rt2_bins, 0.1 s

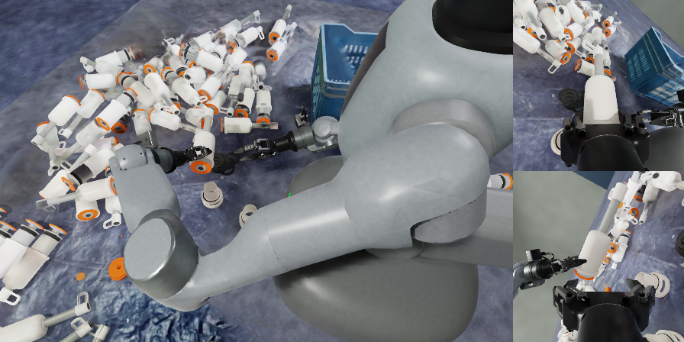R 392 -98 253, 84 51 -21, 2 -42 -91, 96. L 497 -53 268, -14 -74 -66, -81 -30 50, 65. Camera 120 460 1028, 21 -55 -81, -94 -35 0

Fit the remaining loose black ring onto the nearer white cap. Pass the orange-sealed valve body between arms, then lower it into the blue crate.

0 135 123 133 142 135 109 1 128 128 128 128 128 128 123
